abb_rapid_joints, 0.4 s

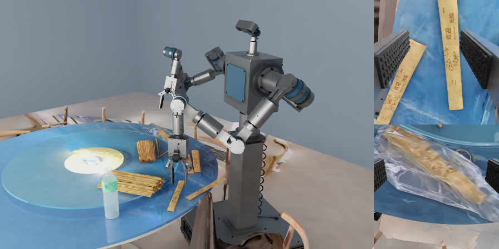R joints 143 -47 -94 -117 71 141 2, 340 -414 168, 23 4 -97, 57 -81 10, 93. L joints -127 -97 115 -89 -11 126 -83, 499 291 67, 0 2 -100, 79 -61 -1, 52. Camera 944 1615 850, -32 -88 -34, -94 34 0
T_ROB_R: MoveAbsJ [143.4,-47.0,-93.6,-117.3,71.3,141.4,2.1], vmax, fine, tool0;
T_ROB_R: g_MoveTo 92.7;
T_ROB_L: MoveAbsJ [-127.2,-97.4,115.1,-89.0,-10.8,126.1,-83.4], vmax, fine, tool0;
T_ROB_L: g_MoveTo 51.9;

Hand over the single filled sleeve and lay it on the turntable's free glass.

T_ROB_L: MoveAbsJ [-127.0,-98.1,116.9,-82.2,-10.9,118.9,-91.8], vmax, fine, tool0;
T_ROB_L: g_MoveTo 46.1;
